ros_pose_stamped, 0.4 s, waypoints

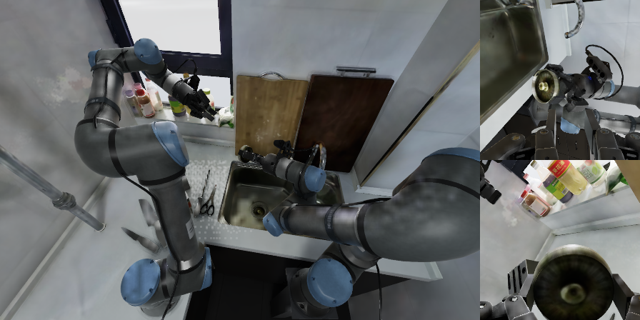R 440 -35 477, 63 72 -30, 36 -61 -71, 71. L 537 100 599, -44 -80 -41, -18 -37 91, 29. Camera -113 -9 1079, 66 0 -76, 0 -100 1
right_pose: {position: {x: 0.4399, y: -0.0346, z: 0.4765}, orientation: {x: -0.805, y: -0.005, z: -0.394, w: 0.444}}
right_gripper: {position: 0.0709}
left_pose: {position: {x: 0.5373, y: 0.0997, z: 0.5995}, orientation: {x: 0.817, y: -0.198, z: -0.141, w: 0.523}}
left_gripper: {position: 0.0293}

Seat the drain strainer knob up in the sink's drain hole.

right_pose: {position: {x: 0.4485, y: -0.0044, z: 0.5732}, orientation: {x: -0.718, y: -0.004, z: -0.462, w: 0.520}}
right_gripper: {position: 0.0310}
left_pose: {position: {x: 0.5142, y: 0.0758, z: 0.5865}, orientation: {x: 0.702, y: -0.195, z: -0.256, w: 0.635}}
